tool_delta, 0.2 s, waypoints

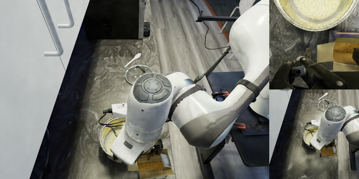R 2 586 206, -10 100 -2, 99 10 14, 78. Camera 739, 0 76 65, 100 0 0

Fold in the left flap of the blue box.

R487506545493498501499
